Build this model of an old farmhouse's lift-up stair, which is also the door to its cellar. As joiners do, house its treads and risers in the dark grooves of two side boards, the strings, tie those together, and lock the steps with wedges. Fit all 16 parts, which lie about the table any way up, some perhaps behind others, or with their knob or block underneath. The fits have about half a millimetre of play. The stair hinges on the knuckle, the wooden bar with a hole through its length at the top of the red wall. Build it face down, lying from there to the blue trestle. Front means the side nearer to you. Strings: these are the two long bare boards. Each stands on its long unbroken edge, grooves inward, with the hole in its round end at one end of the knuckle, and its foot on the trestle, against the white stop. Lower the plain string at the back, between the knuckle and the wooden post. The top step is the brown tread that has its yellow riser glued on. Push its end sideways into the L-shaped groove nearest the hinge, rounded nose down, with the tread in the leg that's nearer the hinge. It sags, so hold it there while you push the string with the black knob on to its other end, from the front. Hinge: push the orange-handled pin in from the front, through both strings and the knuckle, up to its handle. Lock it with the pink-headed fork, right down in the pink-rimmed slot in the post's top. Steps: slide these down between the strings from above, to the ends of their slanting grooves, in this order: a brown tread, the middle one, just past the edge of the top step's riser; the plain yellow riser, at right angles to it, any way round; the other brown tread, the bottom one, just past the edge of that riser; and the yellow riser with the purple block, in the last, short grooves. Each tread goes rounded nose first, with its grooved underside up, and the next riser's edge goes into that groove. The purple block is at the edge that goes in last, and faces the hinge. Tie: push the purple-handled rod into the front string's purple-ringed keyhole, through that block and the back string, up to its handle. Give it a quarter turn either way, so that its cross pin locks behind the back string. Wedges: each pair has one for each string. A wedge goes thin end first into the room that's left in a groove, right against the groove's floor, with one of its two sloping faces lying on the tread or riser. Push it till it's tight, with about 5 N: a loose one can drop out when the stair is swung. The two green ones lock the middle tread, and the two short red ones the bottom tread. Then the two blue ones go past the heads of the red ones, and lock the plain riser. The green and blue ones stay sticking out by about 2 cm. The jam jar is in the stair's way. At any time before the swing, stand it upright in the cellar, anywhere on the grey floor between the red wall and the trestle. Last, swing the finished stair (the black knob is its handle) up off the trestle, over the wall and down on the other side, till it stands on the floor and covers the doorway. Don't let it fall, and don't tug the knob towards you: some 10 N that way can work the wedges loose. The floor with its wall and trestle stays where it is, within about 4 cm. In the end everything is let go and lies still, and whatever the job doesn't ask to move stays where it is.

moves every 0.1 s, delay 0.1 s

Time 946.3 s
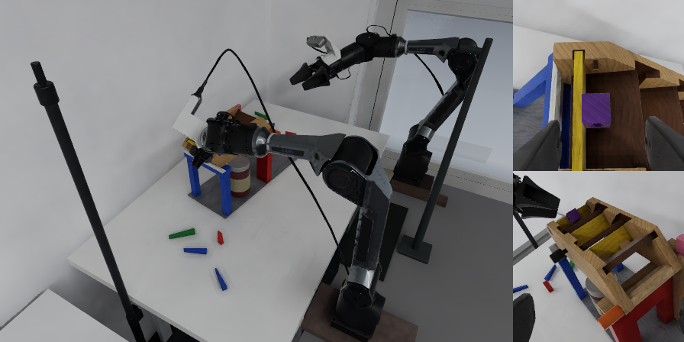C539 R530619487413534463472527592088 L472637440474557578547437562050

L498500498
L498500499
L498500499
L498500499
L498500499
L498500499
L498500499
L498500499
L498500499
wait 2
R493507508501500496460 L498492495500501504539
R485513516502501492460 L497485490500502508539
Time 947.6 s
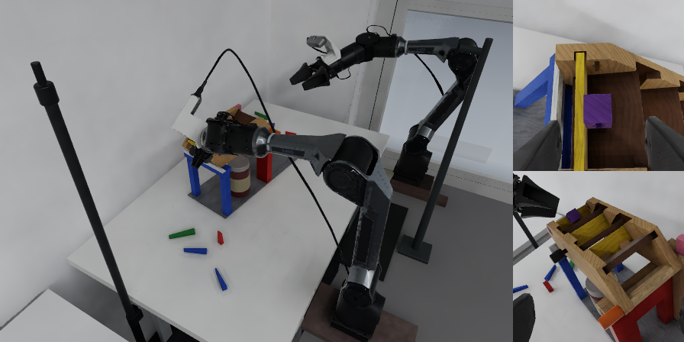C539 R530618487413534463472527592074 L471637439473557578548438562063

R478521524503501488460 L498478486500503512525
R476528529504502486476 L501474485499504514506
R481526526504502487488 L503477489499504511500
R483526527504503488500 L511483489500505510500
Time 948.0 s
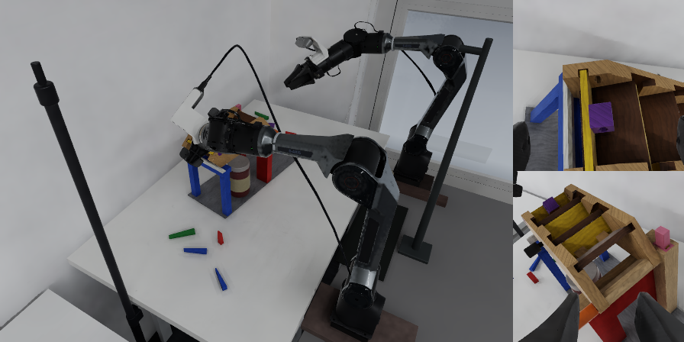C539 R522625495418546466476527593030 L470630434467553578558446561088

R483526529504503488500 L518487487501506511500
R482527532504504487500 L523488486501507512500
R483529535505505487500 L528491487502508511500
R485529536506505488500 L531495488503508510500
